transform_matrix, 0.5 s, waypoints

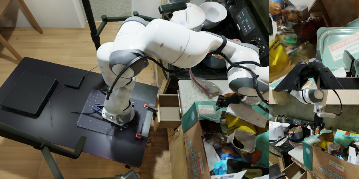R 508 21 797, -10 0 -100, -98 19 10, 44. Camera 161 -354 1513, -12 47 -88, 97 24 0
matrix: -0.192 -0.976 -0.099 0.508 -0.981 0.193 0.004 0.021 0.015 0.098 -0.995 0.797; gripper: 0.044

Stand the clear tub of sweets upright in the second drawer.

matrix: -0.193 -0.981 0.001 0.598 -0.981 0.193 -0.003 -0.009 0.003 -0.001 -1.000 0.780
